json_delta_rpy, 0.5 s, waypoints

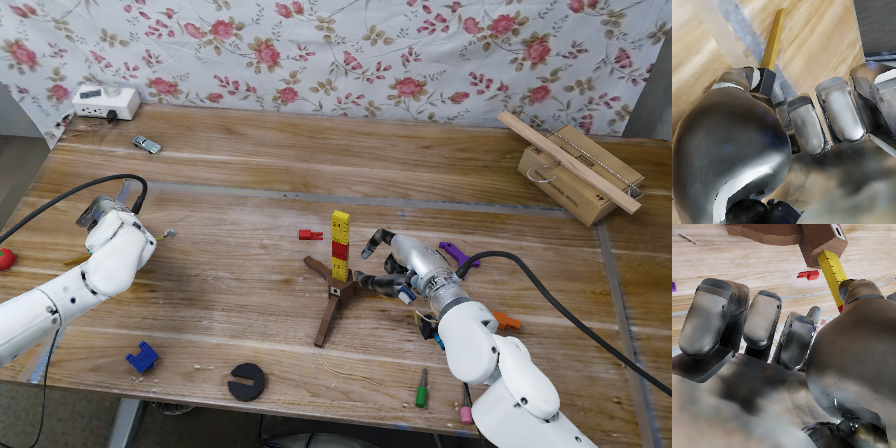R 510 -50 144, 27 82 -50, -95 31 0, 28, tips 31 -139 245, 31 -177 244, 29 -143 144, 51 -138 138, 63 -148 117. L 592 466 9, -21 64 -74, 95 32 0, 13, tips -39 158 226, -39 181 227, -14 157 133, 6 159 130, 23 168 117. Camera 36 -36 891, 60 4 -80, 6 -100 0

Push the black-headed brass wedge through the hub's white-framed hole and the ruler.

{"right": {"position": {"x": -0.2, "y": 0.2, "z": 0.0}, "rotation": {"roll": 0.0, "pitch": -0.1, "yaw": 0.0}, "grip": 0.32, "thumb": {"thumb_x": 0.1, "thumb_y": -0.3, "thumb_z": -0.1}, "index": {"index_x": 0.1, "index_y": 0.5, "index_z": -0.2}}, "left": {"position": {"x": -2.1, "y": -1.3, "z": 44.9}, "rotation": {"roll": -0.1, "pitch": 0.2, "yaw": -0.1}, "grip": 0.00, "middle": {"middle_x": 0.0, "middle_y": 0.1, "middle_z": -0.1}, "ring": {"ring_x": 0.0, "ring_y": 0.0, "ring_z": 0.1}}}
